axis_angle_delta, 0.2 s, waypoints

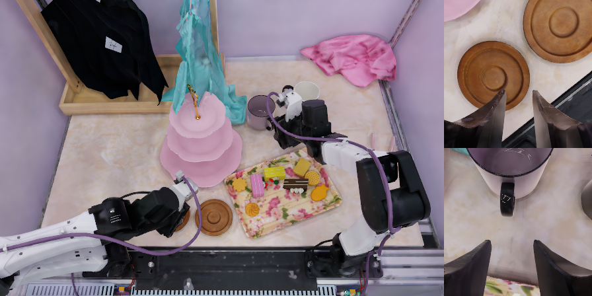R 385 -169 72, 69 44 -58, 53 -85 -1, 49. L 111 146 77, 48 -40 -78, -68 -74 -4, 30. Camera -180 -23 954, 50 4 -86, 1 -100 -5

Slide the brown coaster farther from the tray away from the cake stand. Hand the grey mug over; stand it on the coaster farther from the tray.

right position: 0.7 0.6 1.1; rotation: 0.26 -0.71 0.65 2.2; gripper: 4.8
left position: 0.0 -1.0 1.3; rotation: -0.97 0.16 0.20 2.6; gripper: 3.0
